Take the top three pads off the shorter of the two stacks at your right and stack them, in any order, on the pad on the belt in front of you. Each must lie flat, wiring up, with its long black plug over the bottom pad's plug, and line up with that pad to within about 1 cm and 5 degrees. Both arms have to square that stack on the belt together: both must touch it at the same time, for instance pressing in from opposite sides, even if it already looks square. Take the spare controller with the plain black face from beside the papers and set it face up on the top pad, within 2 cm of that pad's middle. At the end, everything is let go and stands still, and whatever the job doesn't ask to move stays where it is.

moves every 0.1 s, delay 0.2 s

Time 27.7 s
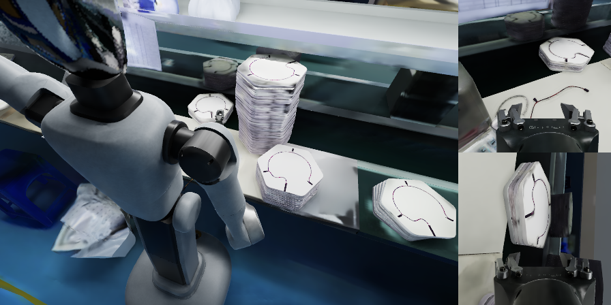C549 R491683469510537592504407537071e510676316 L373661465557562554570498429069e320535379

L432501486501497503512
L433507488501496503514e487512481
L434510491501496503508e482519479
L439517495501496502508
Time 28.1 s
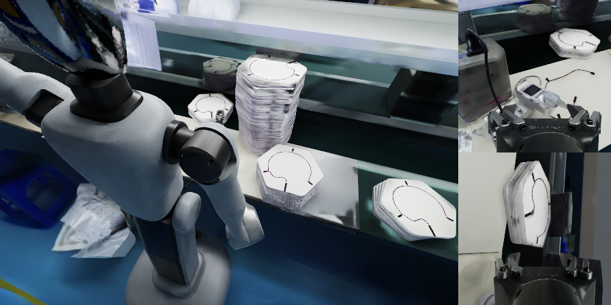C549 R491683469510537592504407537071e510676316 L348662456554563555572498431090e321532374

L441520499501495503505
L446525502500495502500
L449527504500496502500e478533495
L451529505501496503500e478536493
